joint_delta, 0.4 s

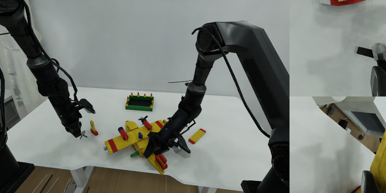R joints 25 140 -54 76 47 99, 180 -39 43, -40 58 -71, -41 58 71, 30. L joints -8 109 -29 -15 6 50, 231 257 69, 9 -6 -99, -69 -72 -2, 7. Camera -175 -57 511, 85 9 -52, 11 -99 0

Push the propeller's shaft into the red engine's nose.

R500500500500500500470 L510535429386614474493
